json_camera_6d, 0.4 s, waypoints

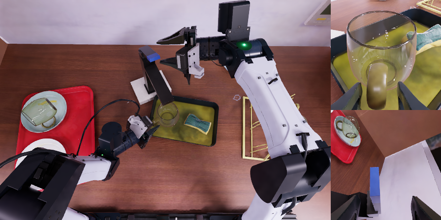R -6 -157 474, -97 -1 22, -14 -77 -62, 47. L -44 52 668, 73 -42 54, 63 73 -28, 36. Camera 707, 0 -36 -93
{"right": {"position": [-0.006, -0.157, 0.474], "rotation": [-0.177, 0.637, -0.750, -0.137, -0.771, -0.622], "gripper": 0.047}, "left": {"position": [-0.044, 0.052, 0.668], "rotation": [0.269, -0.543, -0.795, 0.628, 0.725, -0.283], "gripper": 0.036}}

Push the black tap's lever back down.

{"right": {"position": [-0.028, -0.157, 0.479], "rotation": [-0.186, 0.623, -0.760, -0.135, -0.782, -0.608], "gripper": 0.046}, "left": {"position": [-0.044, 0.052, 0.668], "rotation": [0.270, -0.545, -0.794, 0.628, 0.725, -0.284], "gripper": 0.036}}
